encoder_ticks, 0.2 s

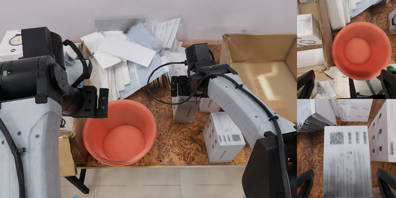R joints 12 100 83 -40 6 12, 444 -100 176, 55 0 -83, -3 -100 -2, 97. L joints 12 77 97 -84 6 12, 274 209 315, 46 -2 -89, -3 -100 1, 98. Camera -9 51 720, 60 -1 -80, -1 -100 0
2180,3184,2993,1592,2121,2180,97,2182,2922,3152,1096,2120,2181,98

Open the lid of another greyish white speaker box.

2171,3179,2960,1616,2098,2179,98,2182,2922,3152,1096,2120,2181,98
